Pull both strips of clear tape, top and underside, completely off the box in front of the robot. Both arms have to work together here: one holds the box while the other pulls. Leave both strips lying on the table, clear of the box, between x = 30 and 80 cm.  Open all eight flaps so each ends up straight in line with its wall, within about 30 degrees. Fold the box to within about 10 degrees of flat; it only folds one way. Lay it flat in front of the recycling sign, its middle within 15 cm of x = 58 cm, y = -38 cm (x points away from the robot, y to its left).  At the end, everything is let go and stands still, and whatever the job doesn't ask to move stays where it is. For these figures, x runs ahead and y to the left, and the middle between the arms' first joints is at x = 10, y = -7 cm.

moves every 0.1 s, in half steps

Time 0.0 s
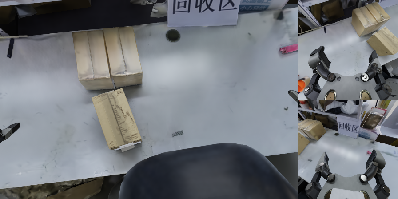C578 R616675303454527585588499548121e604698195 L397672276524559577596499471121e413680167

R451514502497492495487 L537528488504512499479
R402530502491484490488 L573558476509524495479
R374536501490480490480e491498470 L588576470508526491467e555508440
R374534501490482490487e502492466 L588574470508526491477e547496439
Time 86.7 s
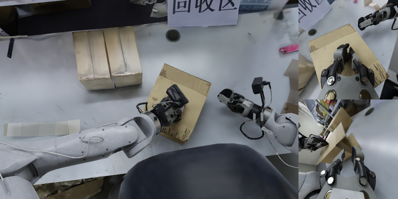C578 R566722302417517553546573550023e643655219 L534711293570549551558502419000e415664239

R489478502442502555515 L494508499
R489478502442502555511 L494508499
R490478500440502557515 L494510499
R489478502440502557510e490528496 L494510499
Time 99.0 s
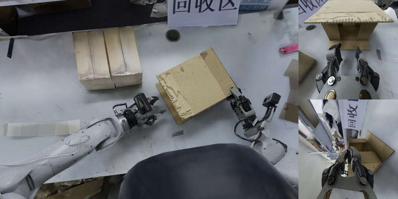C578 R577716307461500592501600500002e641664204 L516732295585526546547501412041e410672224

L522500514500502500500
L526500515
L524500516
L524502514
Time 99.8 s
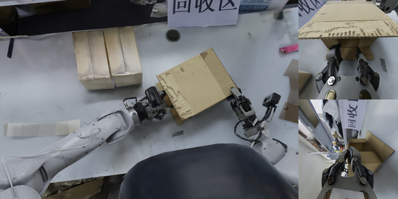C578 R577716307461500592501600500002e641664204 L525731300586526544546502411041e417675230

L526502515
L526500515
L526500515
L522502514500502500500
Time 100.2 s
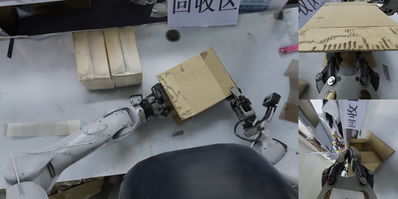C578 R577716307461500592501600500002e641664204 L531731303586526544545501411041e422677232

L522502514
L524502516e524512504
L526500515e524514502
L519502509
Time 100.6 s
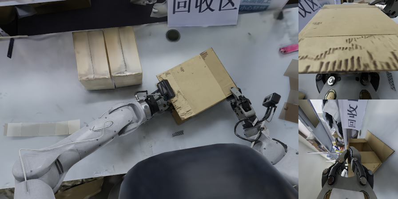C578 R577716307461500592501600500002e641664204 L536731306586526543545502410041e426678234

L504504501500500502516
L495504495500500502516
L485502493500498500524
L479504490498498500516
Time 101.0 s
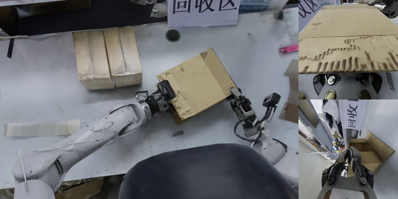C578 R577716307461500592501600500002e641664204 L535731305586526543545502410063e425678233

L475506490498500500524
L475504490500500502521
L477504490500500502531
R494500497 L482502487500500500521
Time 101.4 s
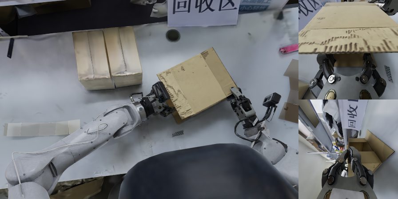C578 R577717307461500592501600500002e641664204 L530731304586526544545502411092e422677232

L482502485498500500525
L480504484498500500517
L479504503498500500514
L483506517500500500506
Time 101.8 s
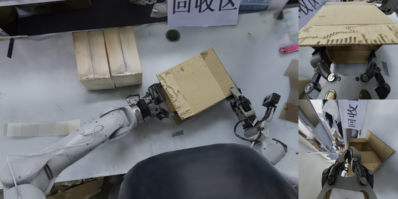C578 R577717307460501592501600500002e641664204 L527731303586526543544501410115e419677230

L487504518
L489500518
L488500522
L490500521
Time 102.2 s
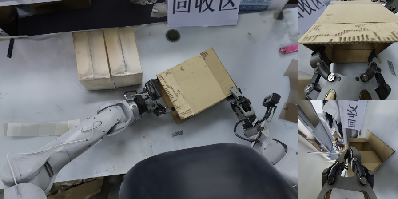C578 R577717307461501592501600500002e641664204 L525732306586526543544502410116e420676232

L500500498
L510500479
L513504472
L511506471
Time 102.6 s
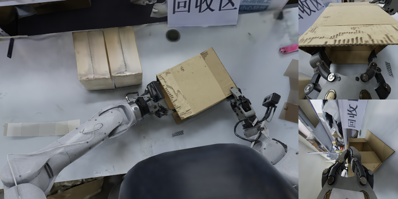C578 R577717307461501592501600500002e641664204 L527731304586526544545502411116e420677231

L511506471e495512481
L509504471e495512479
L511502471
L511502471
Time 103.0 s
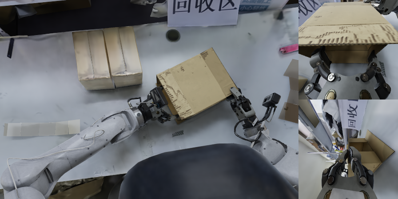C578 R577716307461501592501600500002e641664204 L529731299586526544545502411116e419678228

L511504471
L496506489498500502473
L481506505498500502473
L473504516500500502482
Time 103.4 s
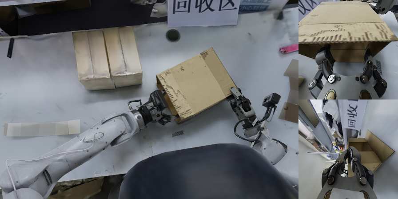C578 R577716307461501592501600500002e641664204 L529731297586526543544502410092e418678227

L475502518
L477502514
L482502511
L483502503498498500460
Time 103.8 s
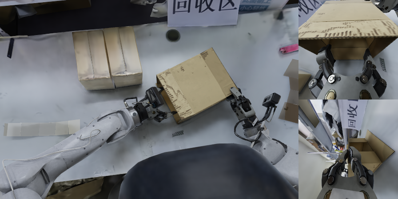C578 R577716307461501592501600500002e641664204 L525731300586527543545502410084e417677227

L482502497498498500460
L483502493500500500472
L485502491500500500490
L487502492
